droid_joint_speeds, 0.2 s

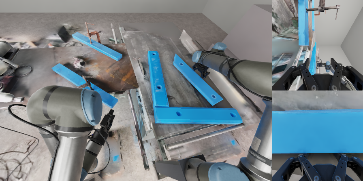R joints -108 -137 -72 -61 88 -125, 674 -739 4, -1 1 -100, 96 30 0, 88. L joints -106 -154 -142 115 72 -89, 386 43 101, 84 -54 -1, 1 -1 100, 80. Camera 149 7 705, 52 -18 -84, -19 -98 9

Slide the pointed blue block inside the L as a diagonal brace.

[0.11, 0.10, -0.19, 0.08, 0.00, -0.15, 0.00, 0.00, 0.00, 0.00, 0.00, 0.00, 0.00, 0.08]
